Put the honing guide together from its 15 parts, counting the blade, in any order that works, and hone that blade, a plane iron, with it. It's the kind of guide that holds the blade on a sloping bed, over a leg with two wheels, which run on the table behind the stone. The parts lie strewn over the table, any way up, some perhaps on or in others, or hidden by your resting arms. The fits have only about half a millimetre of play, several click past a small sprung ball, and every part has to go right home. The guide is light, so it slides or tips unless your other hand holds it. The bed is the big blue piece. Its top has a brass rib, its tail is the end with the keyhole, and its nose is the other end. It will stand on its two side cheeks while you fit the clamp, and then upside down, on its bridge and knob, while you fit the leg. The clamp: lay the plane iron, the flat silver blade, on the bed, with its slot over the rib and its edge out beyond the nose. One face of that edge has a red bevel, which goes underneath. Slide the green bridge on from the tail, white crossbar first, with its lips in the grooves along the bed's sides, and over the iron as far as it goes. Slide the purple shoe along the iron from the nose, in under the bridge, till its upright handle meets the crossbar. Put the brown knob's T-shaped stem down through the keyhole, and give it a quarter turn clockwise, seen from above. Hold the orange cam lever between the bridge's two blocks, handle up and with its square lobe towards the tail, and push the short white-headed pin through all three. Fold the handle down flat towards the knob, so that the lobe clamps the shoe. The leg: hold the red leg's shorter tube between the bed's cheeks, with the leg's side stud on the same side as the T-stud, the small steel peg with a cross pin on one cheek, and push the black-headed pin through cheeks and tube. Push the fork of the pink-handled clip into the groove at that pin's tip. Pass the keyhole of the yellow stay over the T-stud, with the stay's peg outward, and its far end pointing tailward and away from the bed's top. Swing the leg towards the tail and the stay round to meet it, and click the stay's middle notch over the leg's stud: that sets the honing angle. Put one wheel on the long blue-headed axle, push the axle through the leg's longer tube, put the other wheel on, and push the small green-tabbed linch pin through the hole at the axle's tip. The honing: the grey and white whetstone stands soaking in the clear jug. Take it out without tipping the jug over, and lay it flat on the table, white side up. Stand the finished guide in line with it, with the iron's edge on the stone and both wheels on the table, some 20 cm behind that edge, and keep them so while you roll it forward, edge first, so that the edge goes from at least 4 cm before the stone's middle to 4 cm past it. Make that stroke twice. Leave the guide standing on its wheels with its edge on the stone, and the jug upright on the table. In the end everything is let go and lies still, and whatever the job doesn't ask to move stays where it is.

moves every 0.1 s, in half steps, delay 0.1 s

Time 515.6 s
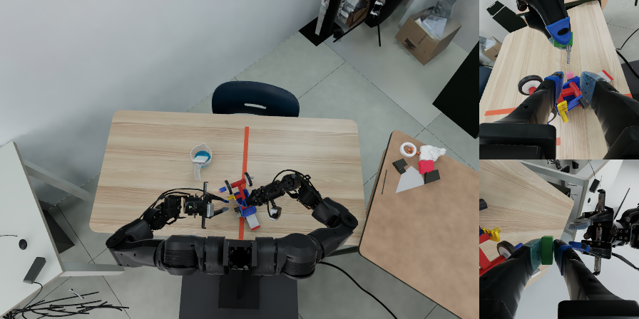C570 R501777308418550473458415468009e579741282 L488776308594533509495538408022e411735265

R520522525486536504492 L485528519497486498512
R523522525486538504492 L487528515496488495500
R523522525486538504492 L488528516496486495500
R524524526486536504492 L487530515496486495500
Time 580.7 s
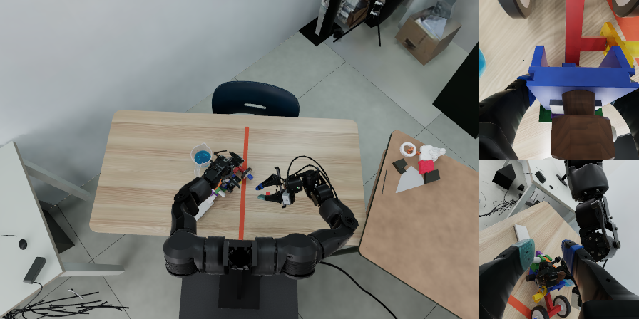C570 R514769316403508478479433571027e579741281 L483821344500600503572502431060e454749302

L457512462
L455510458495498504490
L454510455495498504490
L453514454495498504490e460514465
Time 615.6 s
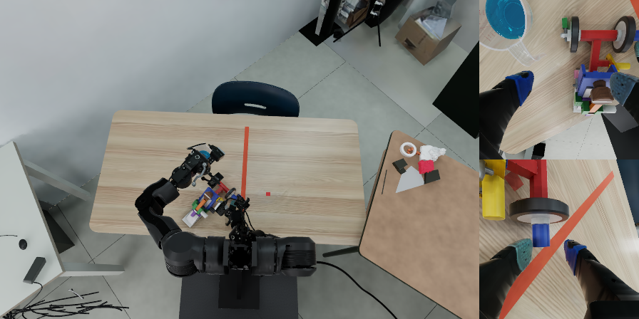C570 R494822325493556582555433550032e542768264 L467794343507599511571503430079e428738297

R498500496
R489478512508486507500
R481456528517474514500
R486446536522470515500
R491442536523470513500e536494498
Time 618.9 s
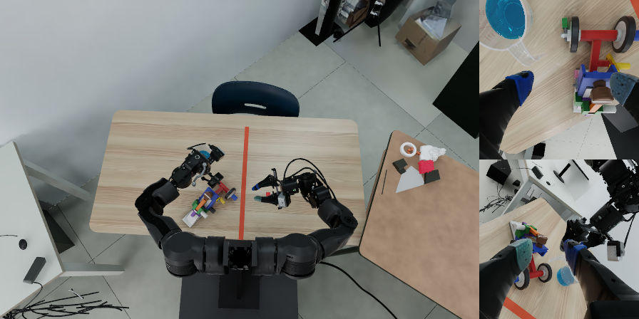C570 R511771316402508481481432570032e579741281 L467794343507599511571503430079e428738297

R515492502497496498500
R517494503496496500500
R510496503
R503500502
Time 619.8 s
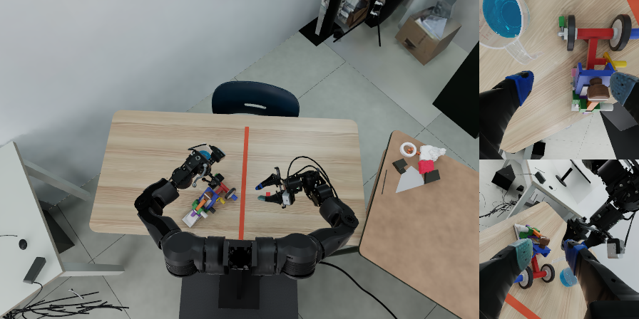C570 R514770316403507478479434572032e580740282 L468792340506599509571502430079e427738297

L488506445492498507500
L489544450492498507500
L489562447492498507500
L492546458493500505500
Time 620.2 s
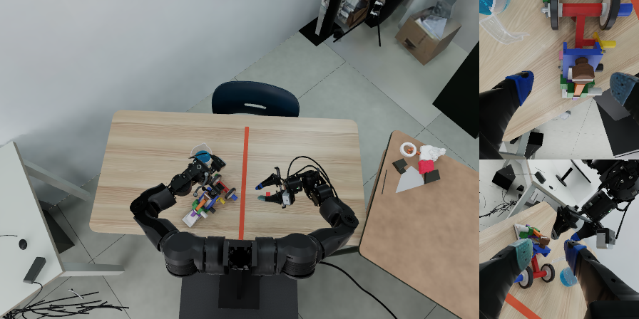C570 R514770316403507478479434572032e580740282 L467794330503600505571502430079e424738294

L494540471494500503500
L495540481
L493540480496498502500
L495534481
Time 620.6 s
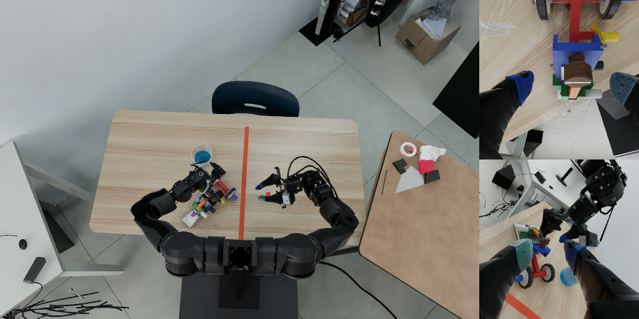C570 R514770316403507478479434572032e580740282 L466802326501600503571501430079e424740291

L499528486
L501522487496500502500
L500520488
L499518490
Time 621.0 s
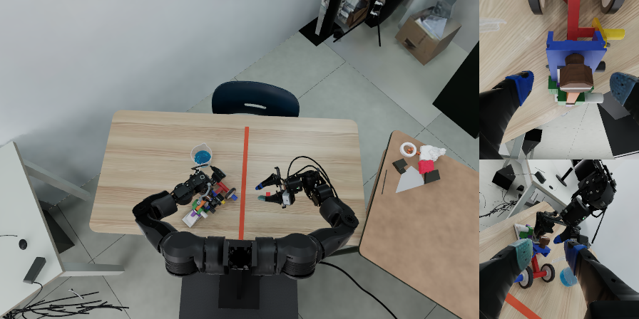C570 R514770316403507478479434572032e580740282 L466806324500600501571501430079e425742290

L499518490e505518487
L499518490e507520488
L501516487
L500510488
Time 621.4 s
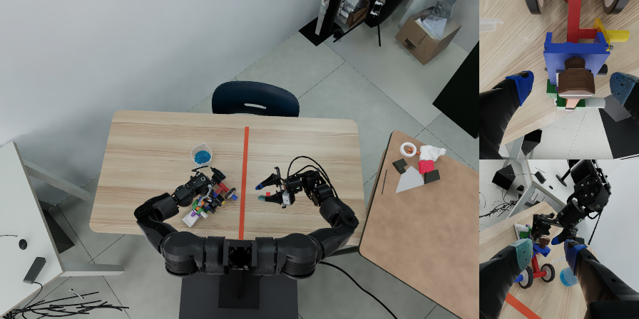C570 R514770316403507478479434572032e580740282 L466809323500600502572502430079e425744289

L500504496
hold
hold
hold
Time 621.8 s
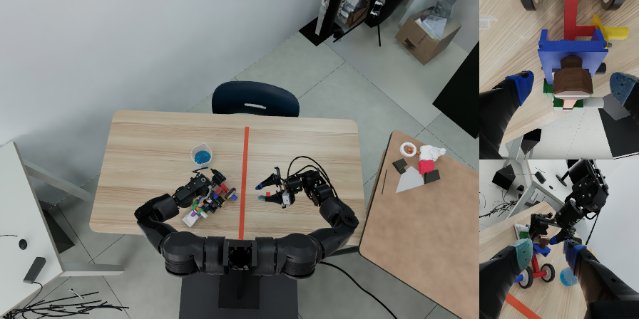C570 R514770316403507478479434572032e580740282 L466810322499600501571501430079e426745289

hold
hold
L500506500
L499512502
L500514500
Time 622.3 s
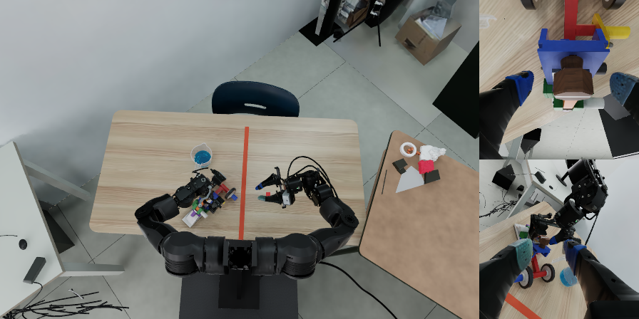C570 R514770316403507478479434572032e580740282 L466810322499600501572501430079e426745289

L501516498
L501516498497500501500
L499518497
L501516498
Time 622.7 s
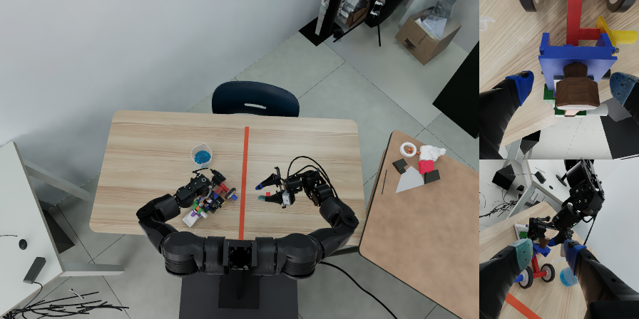C570 R514770316403507478479434572032e580740282 L465813323499600500572501431079e427746289

L502516497
L502516497e508516491
L500518496e509516489
L501518494
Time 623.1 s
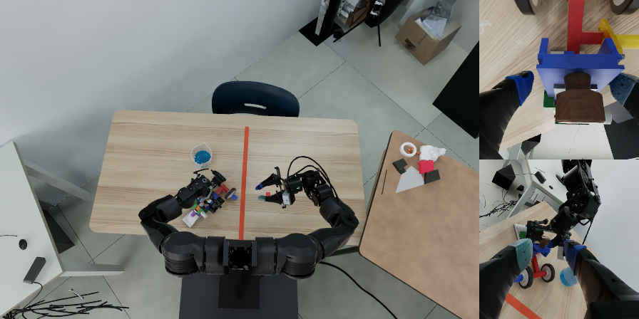C570 R514770316403507478479434572032e580740282 L465816323499600501572501430079e428748288

L501518494
L502516501
L501516498
L501514498
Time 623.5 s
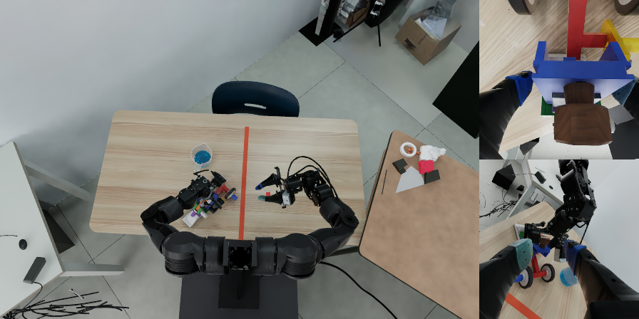C570 R514770316403507478479434572032e580740282 L465819323499600500572501431079e429749287

L501510498
L501504498
hold
hold
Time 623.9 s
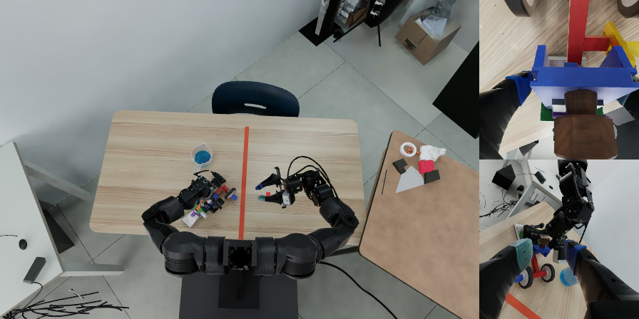C570 R514770316403507478479434572032e580740282 L465821323499600500572501431079e430750287

L501502498500500500460
L501502498500500500460
L501500498500500500460
L501500498500500500460
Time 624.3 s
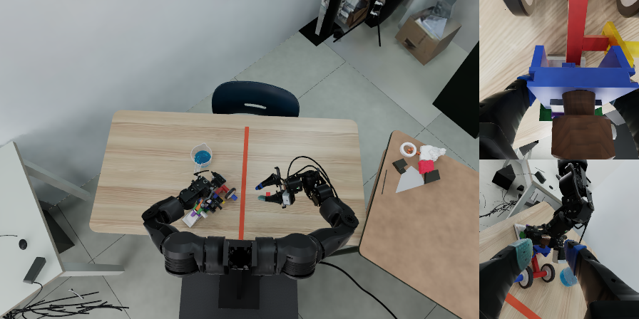C570 R514770316403507478479434572032e580740282 L465821322499600500572501431060e430750287

L500500500500500500460
L498500499500500500460
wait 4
L511502513
L523502525
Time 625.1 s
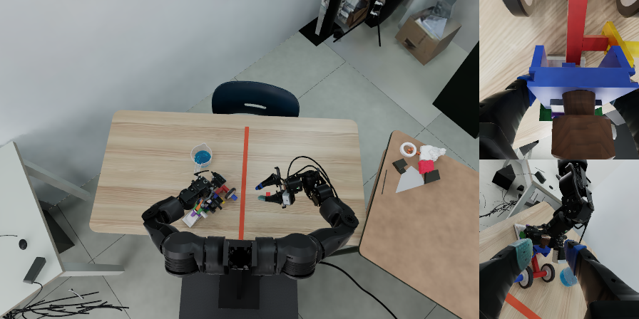C570 R514770316403507478479434572032e580740282 L465821323499600500572501431060e430750288

L533498535
L537494540
L537494540
L537496540
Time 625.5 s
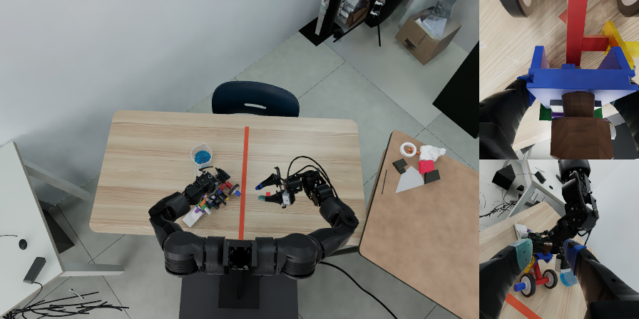C570 R514770316403507478479434572032e580740282 L470821327498600498572500431060e436751292

L536494542
L538494543
L538492543
L538492543
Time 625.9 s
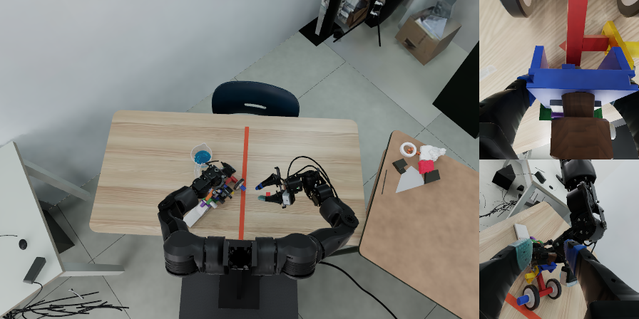C570 R514770316403507478479434572032e580740282 L476821333498600498572500431060e443751296

L535494539
L531494534
L527494529
L519494520
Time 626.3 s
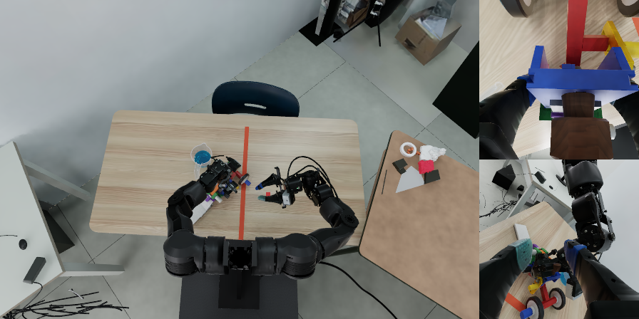C570 R514770316403507478479434572032e580740282 L480821339498600498572500431060e450750300

L518492517
L517494519
L519496520
L519496520
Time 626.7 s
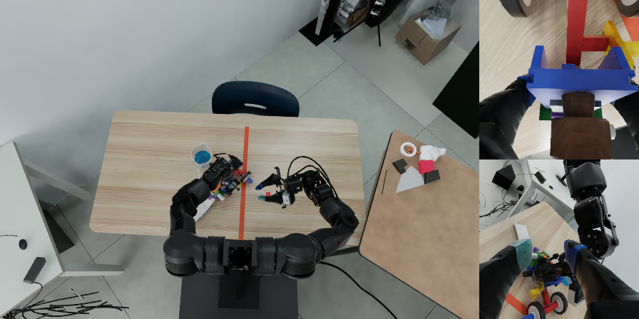C570 R514770316403507478479434572032e580740282 L482821341498600498572500431060e454750302

L517496519
L516496516
L512496511
L508496507
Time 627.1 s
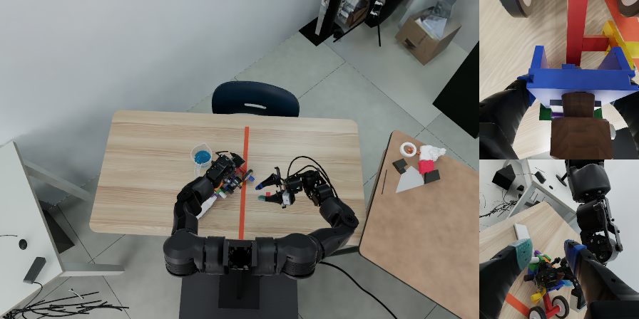C570 R514770316403507478479434572032e580740282 L484821343498600498572500431060e457749303

L506496506
L505496507
L500500500500500500490
L500500500
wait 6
L486500488
L476502474
L463508465
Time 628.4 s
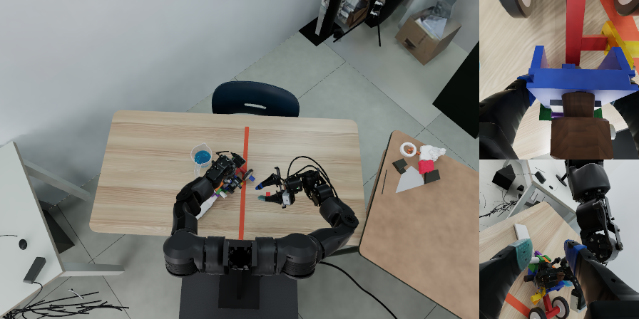C570 R514770316403507478479434572032e580740282 L485820343500600500571500430060e456749302

L454514460495496504490
L452514459495496504490
L452510459495498504490
L450514455494498506490
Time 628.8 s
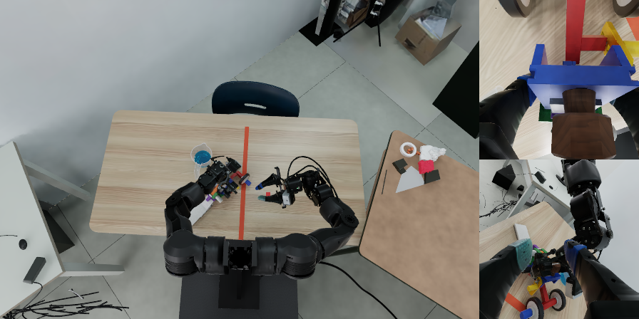C570 R514770316403507478479434572032e580740282 L480821338502600502571500429060e447751298

L450514455494496506490e460512465
L449512452494496506490e461512464
L447516448492496507490
L448516449492496507490
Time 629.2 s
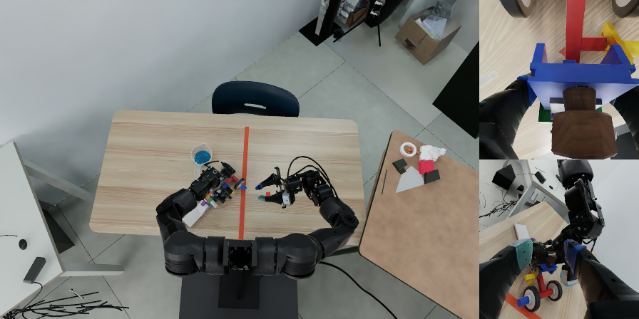C570 R514770316403507478479434572032e580740282 L475821333503600503571500429060e440752293

L451516453492496509490
L454516455492496509490
L461514464491498508490
L462514466491498508490
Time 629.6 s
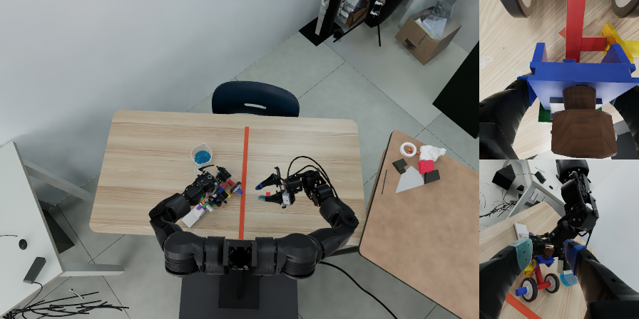C570 R514770316403507478479434572032e580740282 L471821329504600504571500429060e435752290

L462512466491496511490
L463510465491496511490
L463508465491496508490
L463508467491498508490
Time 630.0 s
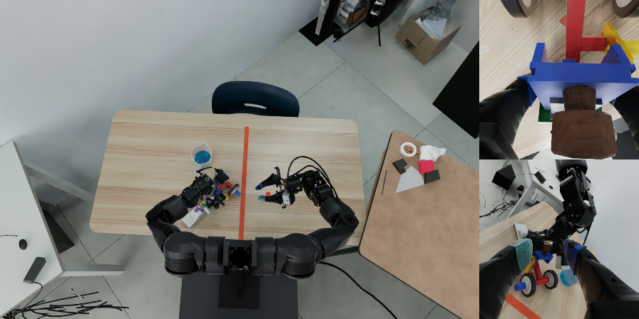C570 R514770316403507478479434572032e580740282 L469821326503600503571500430060e432752288

L466510471492498509490
L472510477493498508490
L477508480493496508490
L479508481493496508490
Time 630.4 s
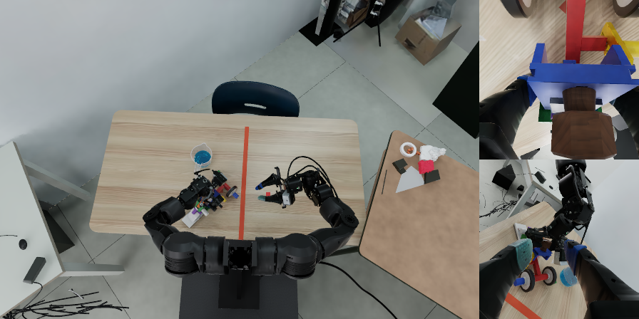C570 R514770316403507478479434572032e580740282 L467821325503600502571500429060e431751287

L480508482493496508490
L500500500500500500490
hold
L497502498
L496502495
L495502497
L496502495
L495502497
L496502495
L496502495
L497502498
hold
L512500511
L522500526
L532498537
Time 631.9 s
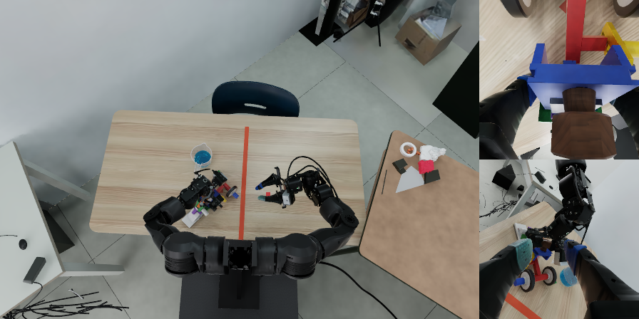C570 R514770316403507478479434572032e580740282 L467821325502600501571499429060e432751287

L534494541
L536490542
L538490543
L540492544
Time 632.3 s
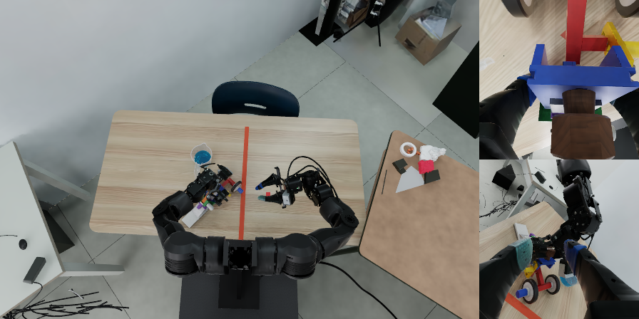C570 R514770316403507478479434572032e580740282 L472821331501600500571499430060e438752292

L541494545
L530494531
L528494528
L528494528
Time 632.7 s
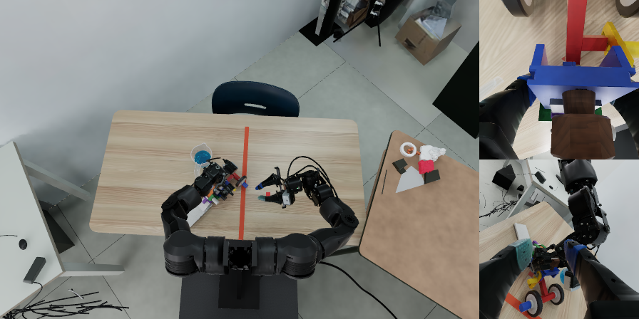C570 R514770316403507478479434572032e580740282 L477821337501600500571500430060e445752297

L530494529
L523494520
L520492518
L520494518
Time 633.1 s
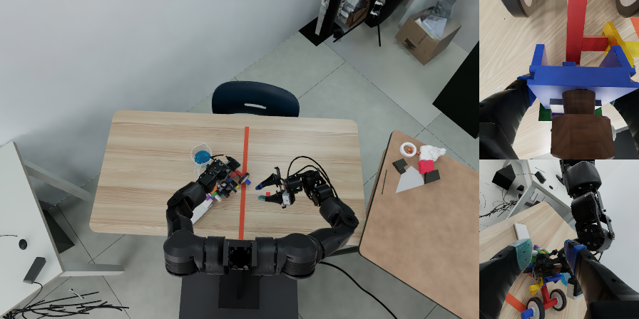C570 R514770316403507478479434572032e580740282 L480821340501600500572500430060e450751299

L520494521
L520494521
L519494520
L520492518
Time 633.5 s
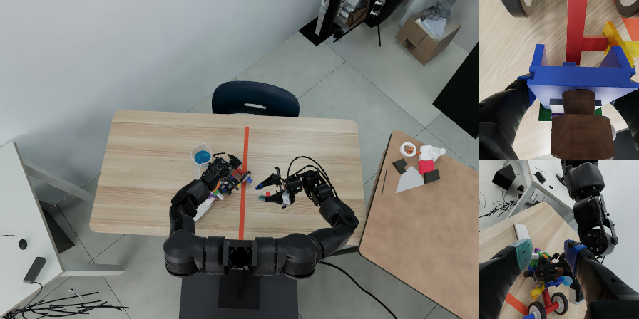C570 R514770316403507478479434572032e580740282 L482821342500600500572500430060e453751301

L517492514
L512494511
L508494509
L508496509
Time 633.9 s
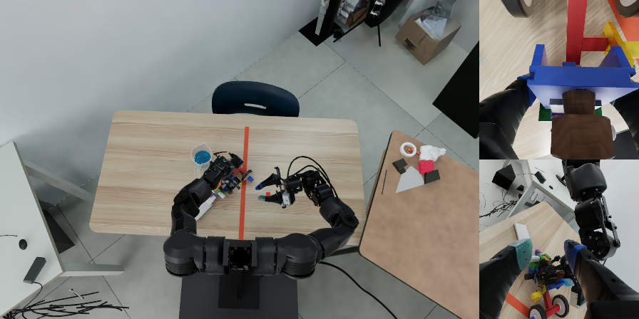C570 R514770316403507478479434572032e580740282 L483821343500600500572500430060e455750301

L500500500500500500490
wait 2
L503498502
L503498502
L503498502
L503498502
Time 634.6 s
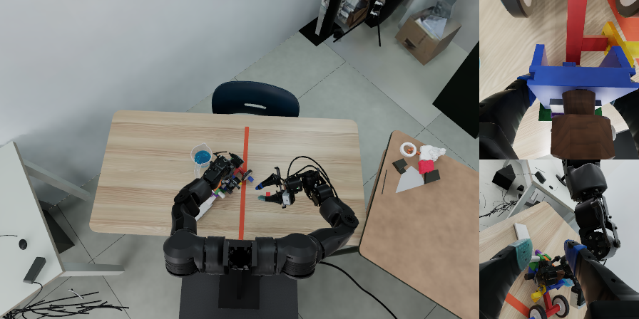C570 R514770316403507478479434572032e580740282 L483821343500600500572500430060e455750301

hold
L490498490
L476500477
L466504467
L457510462
